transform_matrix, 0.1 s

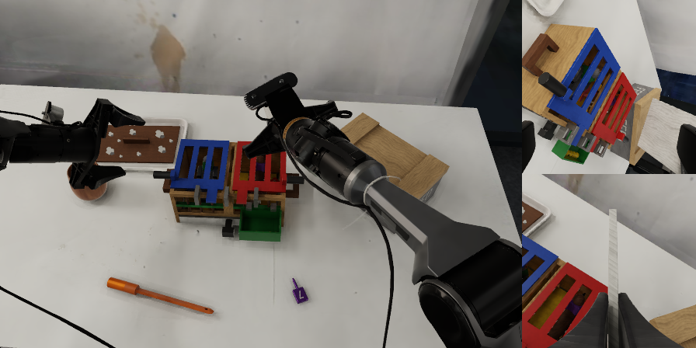R 424 -56 268, 78 26 -56, 47 -84 26, 6. L 375 215 235, 56 -58 -59, 44 -40 81, 99. Camera -152 -69 821, 63 5 -77, 8 -100 0
right matrix: 0.407 0.468 0.785 0.424 0.468 -0.845 0.260 -0.056 0.784 0.261 -0.563 0.268; gripper: 0.006
left matrix: 0.699 0.441 0.563 0.375 0.714 -0.396 -0.577 0.215 -0.032 0.806 -0.592 0.235; gripper: 0.099

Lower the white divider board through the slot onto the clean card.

right matrix: 0.480 0.369 0.796 0.421 0.351 -0.912 0.211 -0.027 0.804 0.178 -0.567 0.285; gripper: 0.000
left matrix: 0.699 0.441 0.563 0.374 0.714 -0.396 -0.577 0.215 -0.031 0.806 -0.592 0.235; gripper: 0.100
